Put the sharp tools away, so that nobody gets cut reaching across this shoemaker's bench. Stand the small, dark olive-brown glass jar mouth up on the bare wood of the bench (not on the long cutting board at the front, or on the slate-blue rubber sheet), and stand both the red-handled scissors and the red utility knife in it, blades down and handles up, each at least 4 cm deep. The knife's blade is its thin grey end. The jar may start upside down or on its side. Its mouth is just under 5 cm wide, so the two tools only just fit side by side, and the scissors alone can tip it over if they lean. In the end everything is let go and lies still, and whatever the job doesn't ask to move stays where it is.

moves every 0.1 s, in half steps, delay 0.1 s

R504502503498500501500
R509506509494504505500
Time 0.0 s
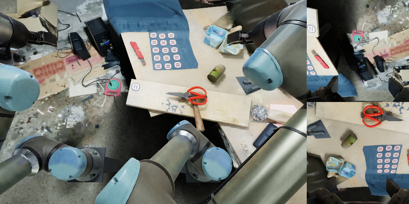C569 R578620351501586551400501500088 L408623350499588547400499499088

R520514519488508512500
R530522532482512519500
R542532542478514524500
R549542552471516527500
R554556559465518530500
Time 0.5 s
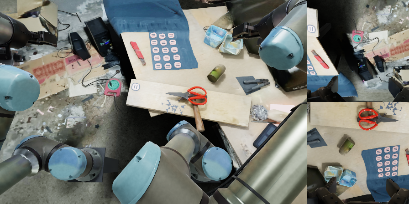C569 R586626358492592537401487510088 L408623350499588547400499499088

R556572567459520530500
R556588569456524529500
R554602572451524527500
R552616573448524526500
R546630571446522525500
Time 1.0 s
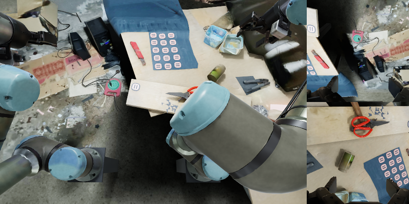C569 R598647374473596505410473535088 L408623350499588547400499499088

R541642565446522521500
R532648558444520517500
R524650551445518515500
R515650542448514511500
R508644532451512509500
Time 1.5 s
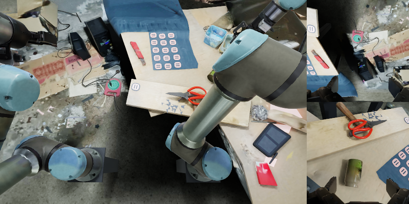C569 R605680387458586470421482559088 L408623350499588547400499499088

R504634522456510505500
R500618515460508505500
R498598510468506502500
R496574506477504502500
R497546504487502500500
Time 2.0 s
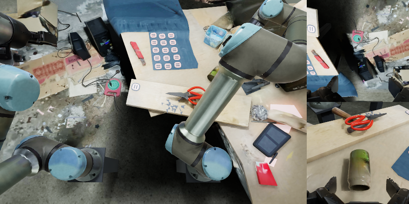C569 R605707390453572448425499567088 L408623350499588547400499499088

R499520503
R501504502
hold
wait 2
R496508495
R490516489
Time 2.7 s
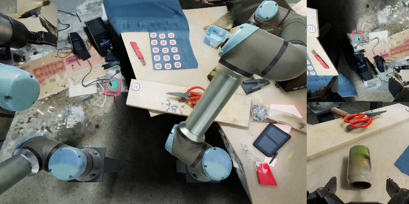C569 R605709390453571447425500567088 L408623350499588547400499499088

R487522482
R488516484
R488516484
R487516486
R490510489
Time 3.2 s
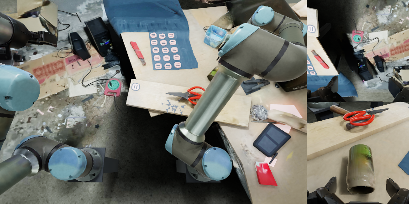C569 R602714387453571447425500567088 L408623350499588547400499499088

R491508491
R491508491
R491510491
R489510492
R492508493
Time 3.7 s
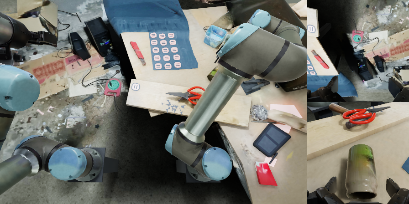C569 R600717384453571447425500567088 L408623350499588547400499499088

R492508493
R493506494
R493506494
R493504494
R493504494
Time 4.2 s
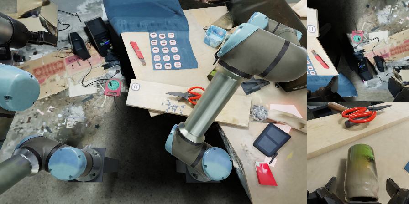C569 R599719383453571447425500567088 L408623350499588547400499499088

R493504494
R496504495
R496502497
R496500497
R496500497
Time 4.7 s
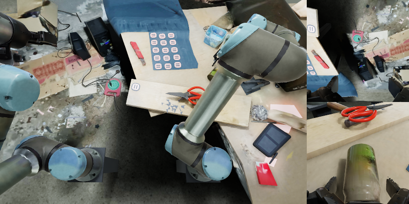C569 R598720382453571447425500567088 L408623350499588547400499499088

R496500497
R496502497
R496502497
R496502497
R496500497
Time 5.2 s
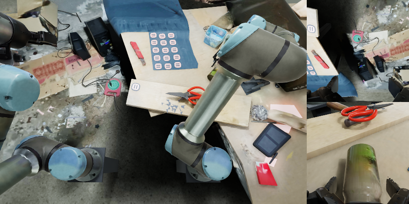C569 R597721381453571447425500567088 L408623350499588547400499499088

R495500498
R495500498
R496502497
R496502497
hold
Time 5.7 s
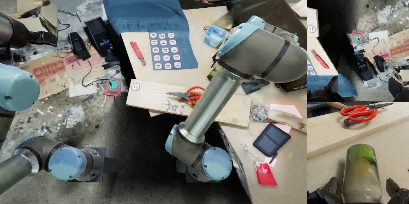C569 R597722381453571447425500567088 L408623350499588547400499499088

hold
hold
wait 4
R500500500500502500460
R500500500500502500460
R500500500500500500460
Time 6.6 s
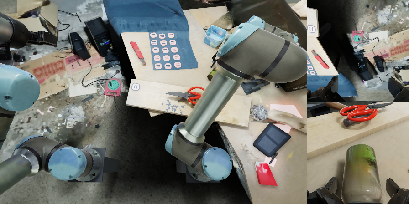C569 R596722381453571448426500567073 L408623350499588547400499499088

R502500499500500500460
R502500499500500500460
R502500499500500500460
R502500499500500500460
hold
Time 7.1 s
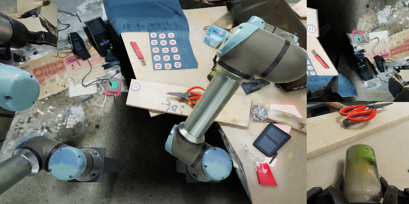C569 R596721380453571448426500567064 L408623350499588547400499499088

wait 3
R500490500
R500480500
R501474502507504488490
R504476505517508474490
R504478503523510465490
R504480503524510462490
R503480501522512463490
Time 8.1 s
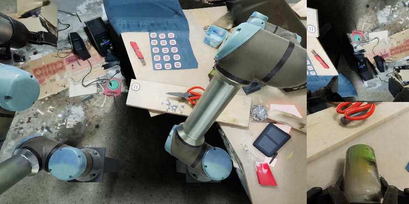C569 R597716381465584460430505571064 L408623350499588547400499499088

R504482503522512463490
R504482503523512465490
R504484503525510464490
R503484501523510465490
R503486501522510463490
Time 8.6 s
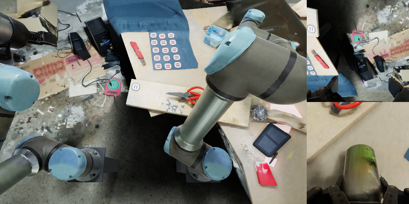C569 R598712381492598481440510580063 L408623350499588547400499499088

R503488501522512463490
R503488501525512464490
R501490502523512465490
R501490502523510465490
R501494502522512463490
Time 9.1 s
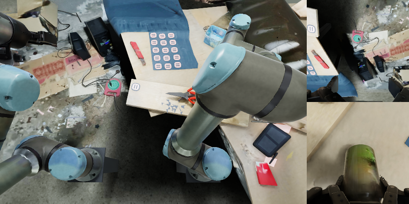C569 R599710381517598497450511586063 L408623350499588547400499499088

R502494499524512462490
R500496500523512465490
R500496500523510465490
R500500500523510465490
R499504498522510463490
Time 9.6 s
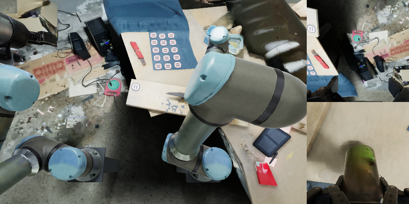C569 R599709381546588513461507592063 L408623350499588547400499499088

R499506498521510468490
R500506500516508473490
R500506500516508477490
R500506500508504485490
R499506498506502493490
